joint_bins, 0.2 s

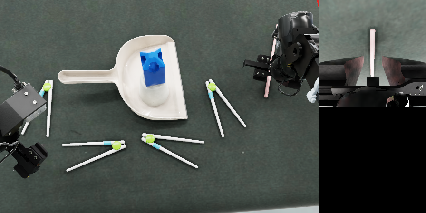R joints -2 151 132 -55 4 16, 564 -288 19, 25 -8 -96, 32 95 0, 35. L joints 5 108 87 -51 10 54, 428 262 155, 33 -15 -93, 74 66 15, 84. Camera 264 18 707, 33 -3 -94, -8 -100 0

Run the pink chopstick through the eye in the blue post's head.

128 128 128 128 128 128 103 129 128 128 127 128 129 255
